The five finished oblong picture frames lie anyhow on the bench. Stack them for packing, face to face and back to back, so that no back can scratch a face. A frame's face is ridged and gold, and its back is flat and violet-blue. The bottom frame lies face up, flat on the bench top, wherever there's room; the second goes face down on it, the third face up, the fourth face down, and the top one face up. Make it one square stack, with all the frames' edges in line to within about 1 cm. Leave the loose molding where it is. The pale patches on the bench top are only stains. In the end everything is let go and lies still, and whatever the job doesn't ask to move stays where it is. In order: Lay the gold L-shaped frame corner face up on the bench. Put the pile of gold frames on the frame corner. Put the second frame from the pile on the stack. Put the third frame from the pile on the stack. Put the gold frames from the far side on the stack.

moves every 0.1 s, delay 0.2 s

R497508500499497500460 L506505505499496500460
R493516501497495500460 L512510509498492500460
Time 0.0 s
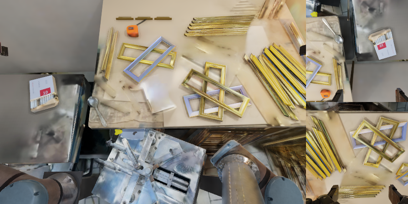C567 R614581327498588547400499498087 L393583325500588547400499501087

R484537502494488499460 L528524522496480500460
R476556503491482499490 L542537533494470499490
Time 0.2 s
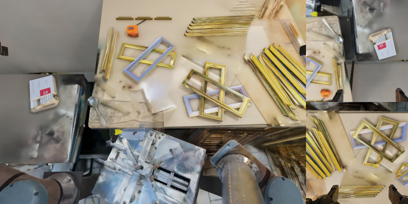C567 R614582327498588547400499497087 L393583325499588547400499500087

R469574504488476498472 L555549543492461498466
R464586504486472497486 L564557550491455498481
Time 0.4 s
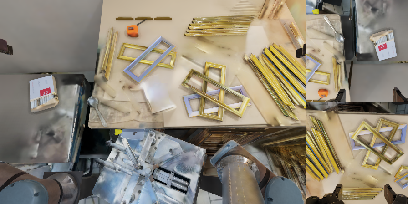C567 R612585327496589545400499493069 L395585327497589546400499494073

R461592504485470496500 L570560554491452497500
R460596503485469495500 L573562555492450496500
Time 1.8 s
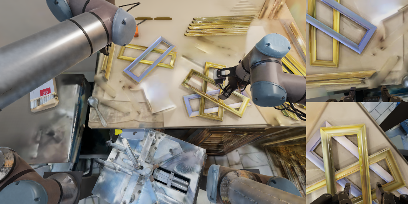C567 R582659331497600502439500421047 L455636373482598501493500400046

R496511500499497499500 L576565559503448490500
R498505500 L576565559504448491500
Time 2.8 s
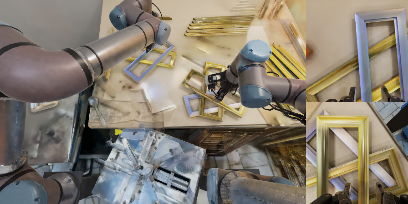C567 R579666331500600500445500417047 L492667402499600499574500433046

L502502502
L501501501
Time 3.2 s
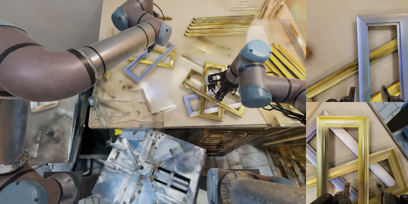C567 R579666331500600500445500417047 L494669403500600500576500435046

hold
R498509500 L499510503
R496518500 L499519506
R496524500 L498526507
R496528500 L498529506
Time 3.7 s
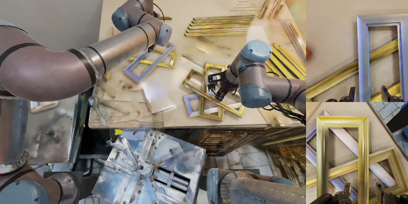C567 R579666331500600500444500417047 L494669404500600500576500435046

R497524500 L497525505
R498521500 L498521503
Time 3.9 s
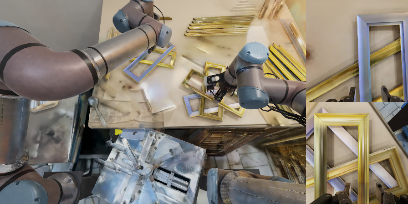C567 R579669331500600500444500417047 L494672404500600500576500435046

R499514500 L497516501
R499510500 L498511500
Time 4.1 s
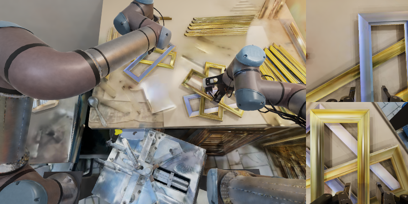C567 R578672331500600500444500417047 L494675405500600500576500435046

R499506500500500500460 L498507500500500500460
R499503500500500500460 L498504499500500500460
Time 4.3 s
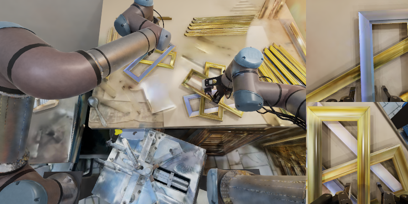C567 R578674331500600500444500417047 L494677406500600500576500435046

R500502500500500500460 L498502499500500500460
L498501499
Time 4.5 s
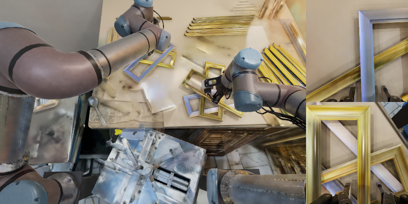C567 R578675331500600500444500417047 L494678406500600500576500435046

R500501500500499500465 L498500500499500500460
R500500500500499500476 L499499500500500500475
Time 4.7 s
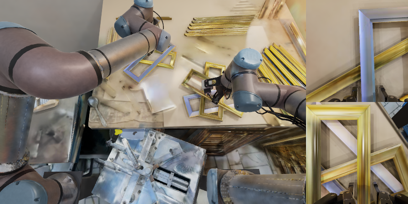C567 R578675331500600500444500417030 L494679405500600500576500435032

R500500500500499500476 L499499500500500500476
R500500500500500500476 L499499500500500500476
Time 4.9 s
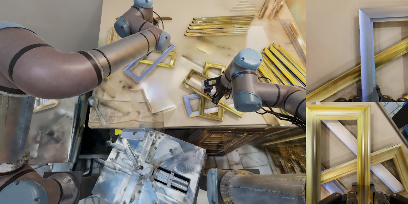C567 R578675331500600500444500417024 L494679405500600500576500435024

hold
R500492500 L499490500
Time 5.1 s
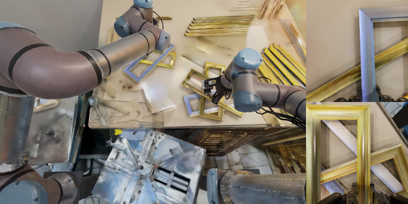C567 R578675331500600500445500417024 L493679405500600500576500435024

R500484500 L499480500
R490466501500495500490 L485465489500502500490
R481450503500490500490 L473450479500504500490
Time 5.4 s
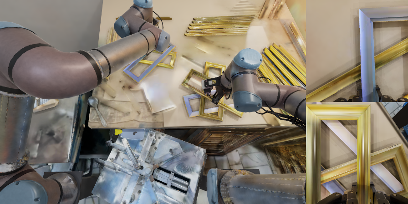C567 R578675331500600500445500417024 L493679405500600500576500435024

R460455505500478500490 L451454463500507500490
R441465506500468500490 L434463449500510500490
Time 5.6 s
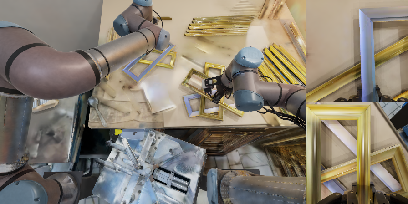C567 R577672331500600500445500416024 L492676405500600500576500435024

R426480506500460500490 L421474440500512500490
R417491507500454500490 L414482434500513500490
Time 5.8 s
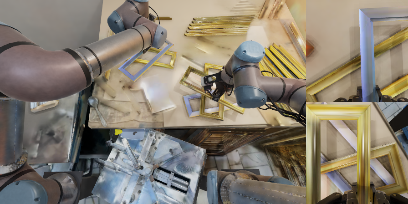C567 R574666331500600499452499412024 L487670401500600500574500433024

R412502507500452500490 L411486431500513500490
R410509507500451500490 L409489430500514500490
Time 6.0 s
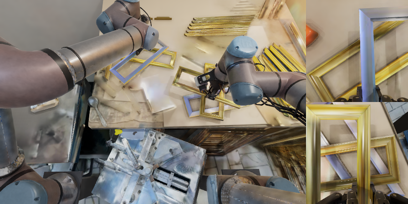C567 R565663332500600499466499406024 L478666394500600500571500429024

R409516507500450500490 L409490429500514500490
R408521508501450500490 L409491429500514500490
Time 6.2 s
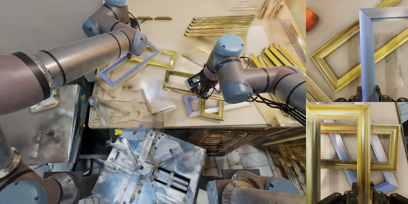C567 R555663333500600499485499401024 L467665386500600500567500425024

R415524507501454500490 L416492435500513500490
R422525507501458500490 L423493440500512500490
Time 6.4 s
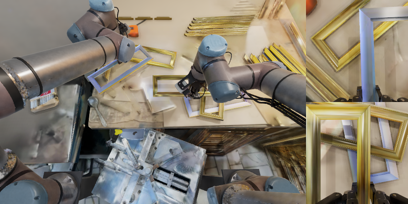C567 R544665334500600499506499400024 L456664378499600499562500422024

R438521505501467500490 L439494453500509499490
R452517504500474500490 L454495464501507499490
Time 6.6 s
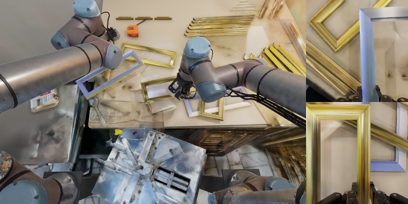C567 R533668334500600499526499403024 L445663370499600499558500418024

R469511503500483500490 L471496477501504499490
R481506503500490500490 L483497487
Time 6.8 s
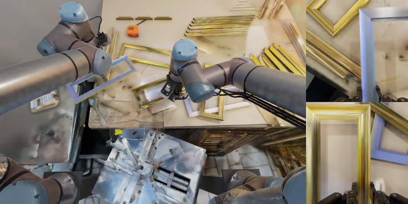C567 R525671335500600500540500409024 L437662363499600499554500416024

R490503502500495500490 L492497493
R495501502 L496498497
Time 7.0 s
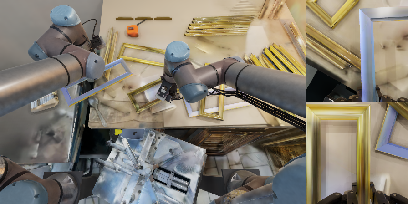C567 R521673335500600499548499412024 L433662360500600500552500415024

R498500502 L499498499
R499499502
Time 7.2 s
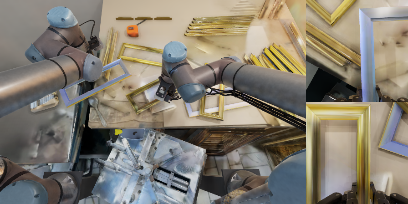C567 R520673335500600499550499413024 L432662359500600500552500414024

R499499502
hold
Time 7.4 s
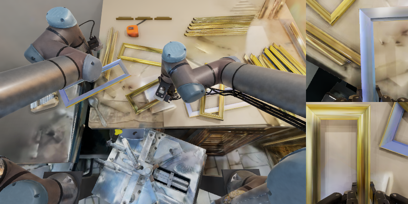C567 R519673335500600499551499414024 L431662359500600500552500414024

hold
hold
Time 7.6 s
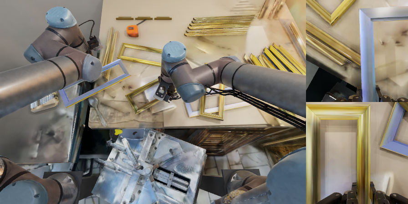C567 R519673336500600499551499414024 L431662359500600500552500414024

hold
hold
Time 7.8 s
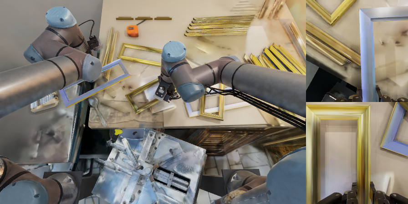C567 R519673336500600500551499414024 L431662359500600500552500414024

R501506499
R501512499
R501516499
R501519498
R501517498
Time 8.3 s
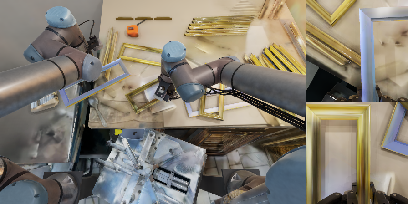C567 R519674336500600500551500414024 L431661359500600500552500414024

R501514499
R501510499
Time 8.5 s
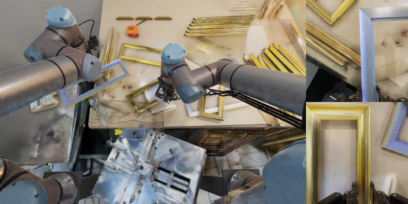C567 R519676336500600500551500414024 L431661359500600500552500414024

R501507499
R501504499
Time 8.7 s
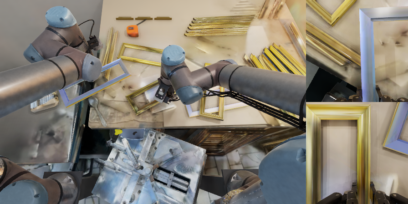C567 R519678336500600500551500414024 L431661359500600500552500414024

R501503499
R501502499
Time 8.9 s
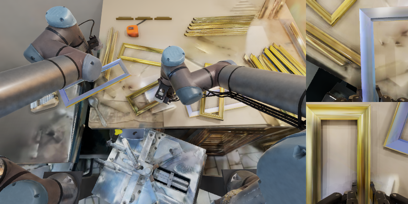C567 R519679336500600500551500414024 L431661359500600500552500414024

hold
hold
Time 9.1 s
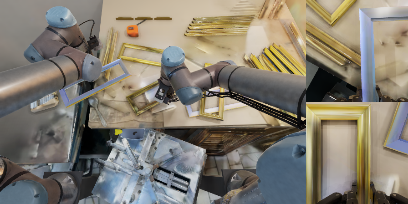C567 R519679336500600500551500414024 L431662359500600500552500414024

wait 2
R500501500
R500501500
R500502500
R500502500
R500503500
R500502500
